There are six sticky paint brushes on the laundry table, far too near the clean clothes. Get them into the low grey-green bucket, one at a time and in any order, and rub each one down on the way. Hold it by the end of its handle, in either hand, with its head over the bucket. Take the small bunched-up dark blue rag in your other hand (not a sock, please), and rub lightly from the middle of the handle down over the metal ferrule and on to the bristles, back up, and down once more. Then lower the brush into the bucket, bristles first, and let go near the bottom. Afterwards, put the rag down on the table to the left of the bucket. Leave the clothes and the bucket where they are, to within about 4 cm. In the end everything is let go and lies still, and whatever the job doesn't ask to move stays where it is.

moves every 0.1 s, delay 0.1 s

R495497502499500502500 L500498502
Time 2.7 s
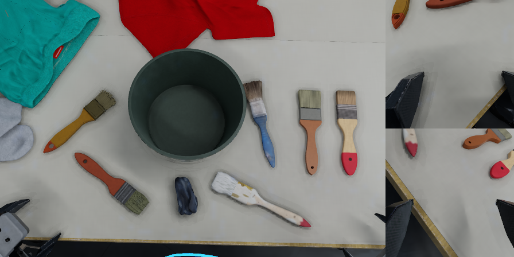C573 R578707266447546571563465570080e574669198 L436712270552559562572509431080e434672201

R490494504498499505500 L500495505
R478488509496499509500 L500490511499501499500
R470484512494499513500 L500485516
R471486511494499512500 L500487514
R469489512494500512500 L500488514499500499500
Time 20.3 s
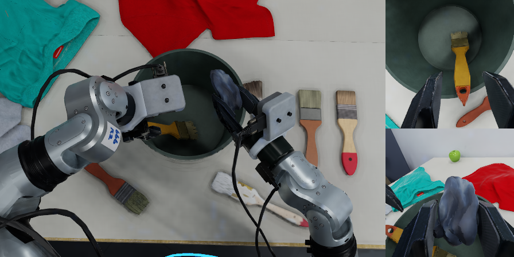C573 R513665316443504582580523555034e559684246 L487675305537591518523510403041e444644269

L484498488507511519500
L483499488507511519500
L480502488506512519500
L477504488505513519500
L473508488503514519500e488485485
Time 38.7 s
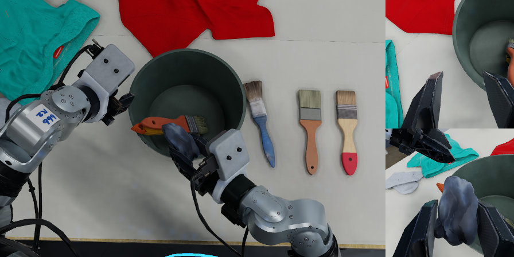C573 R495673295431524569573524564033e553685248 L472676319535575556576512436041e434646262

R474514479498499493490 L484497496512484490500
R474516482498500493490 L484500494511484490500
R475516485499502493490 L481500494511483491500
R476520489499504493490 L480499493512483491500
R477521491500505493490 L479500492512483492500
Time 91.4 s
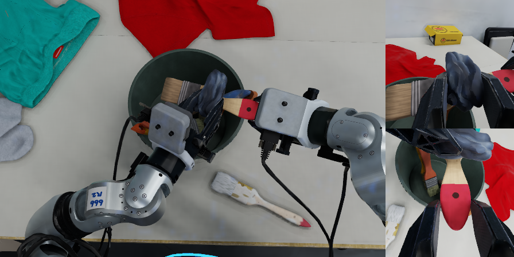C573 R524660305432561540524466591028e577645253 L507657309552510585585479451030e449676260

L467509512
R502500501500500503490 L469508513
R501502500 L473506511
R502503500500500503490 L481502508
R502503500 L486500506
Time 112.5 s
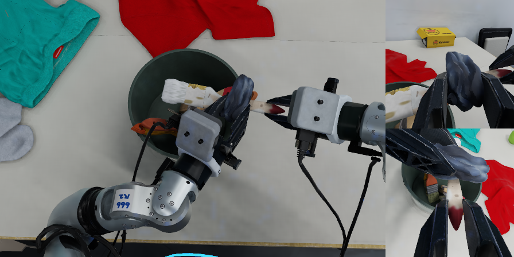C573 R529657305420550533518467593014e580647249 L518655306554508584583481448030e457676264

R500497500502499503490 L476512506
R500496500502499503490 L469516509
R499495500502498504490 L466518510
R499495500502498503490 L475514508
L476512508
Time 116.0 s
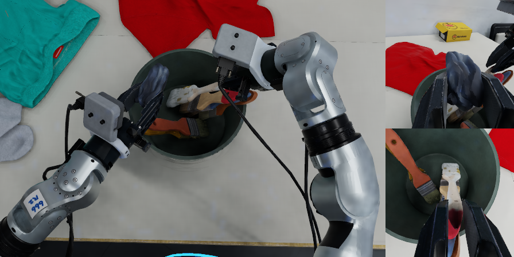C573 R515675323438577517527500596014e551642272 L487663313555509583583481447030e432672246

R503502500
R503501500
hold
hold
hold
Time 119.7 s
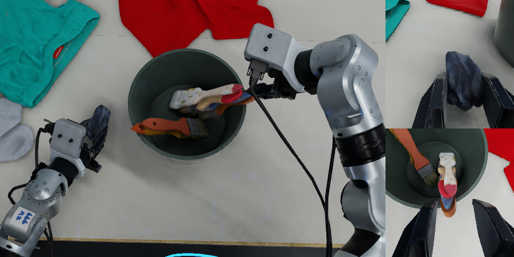C573 R526669320440578520529498596034e559639268 L459705312536543583592496462030e429674232

R504499501e500491499 L499508499
R502500500499499500500 L500509499499500502490
R503501501498499500500 L501510499
R504499501 L501510499
R503499500499499501500 L500509499499500502490
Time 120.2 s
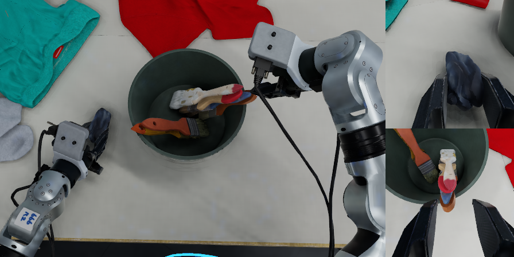C573 R527669320441579518528499596034e559637268 L459708312535545583593497463029e429675232

R502498500 L500506500
R502498501 L501504499
L501504498
L500504498
L500504498
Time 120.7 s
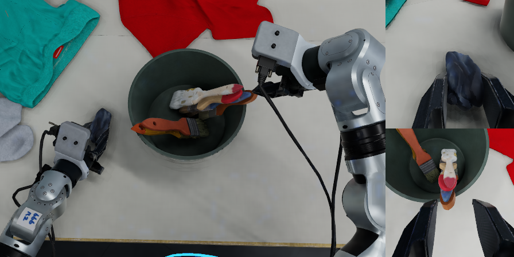C573 R528669320440578517527500596034e558637268 L459709312534545583593498463029e430676232

L500504498
L500503498
L500503498
L500503498
L500503498
L500503498
L500502499
L500502499
L500502499
L500502499
L500502499
L500502499
L500502499
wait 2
L500501499499500500533
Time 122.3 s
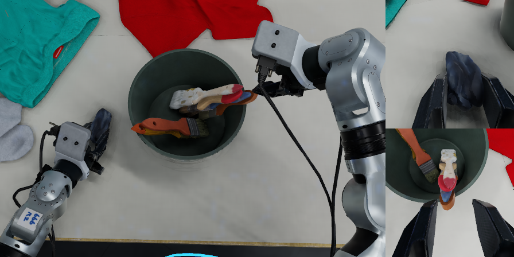C573 R528668320440578517527500596034e558637268 L459709312534544583593499462029e430676232

L500501500500500500533
L500499500500500499526
L500489506505499499507
L500490506504500499500
L500492504503500499500
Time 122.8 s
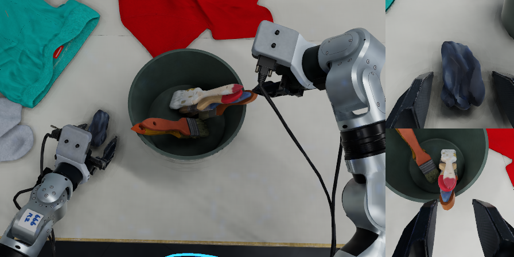C573 R528668320440578517527500596034e558637268 L459712311534547581593498463061e430676232

L501495502
L499491499
L499487495
L495476487
L494466481
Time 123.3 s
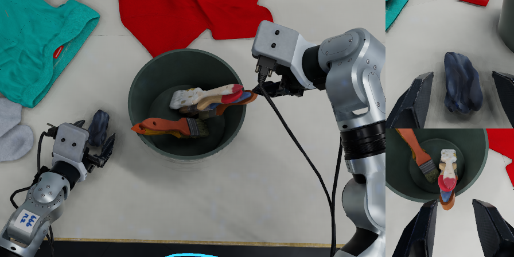C573 R528668320440578517527500596034e558637268 L458707310534545582593499463061e429674231

L496466483
L499472488
L499485494
L499494497
L498499499
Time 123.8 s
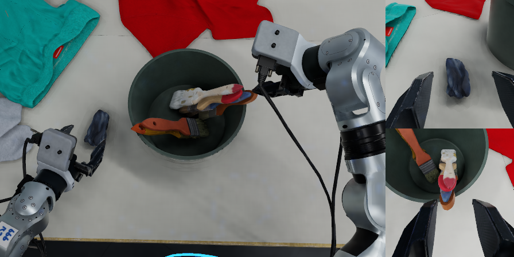C573 R528668320440578517527500596034e558637268 L457696305535545582592498462061e424666226

L498502499
L498503499
L498503499
L498502499
L498502499
hold
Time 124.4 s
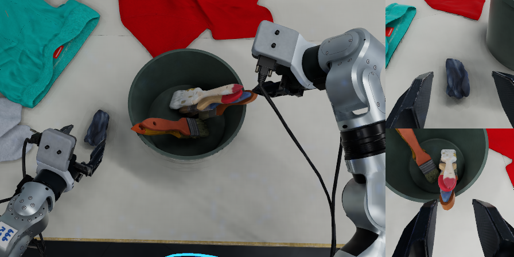C573 R528668320440578517527500596034e558637268 L456696304535545582593498462061e424666226

hold
hold
hold
hold
hold
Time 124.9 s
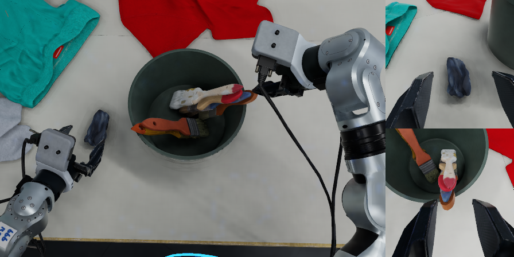C573 R528668320440578517527500596034e558637268 L456696304534545582593498463061e424666226

hold
hold
hold
hold
hold
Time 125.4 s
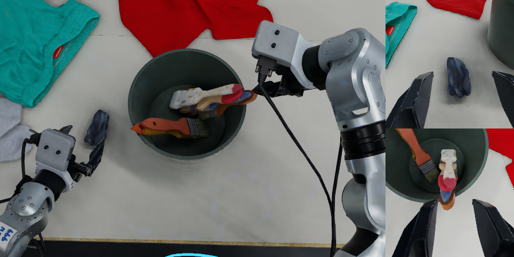C573 R528668320440578517527500596034e558637268 L456696304534545582593498463061e424666226

hold
hold
hold
hold
hold
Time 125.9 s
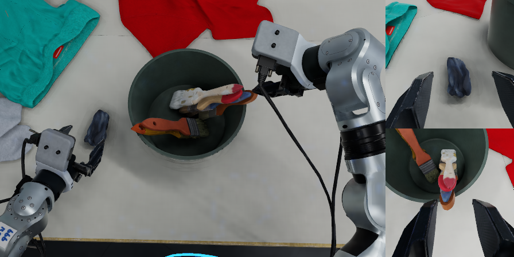C573 R528668320440578517527500596034e558637268 L456696304534545582593498463061e424666226

done
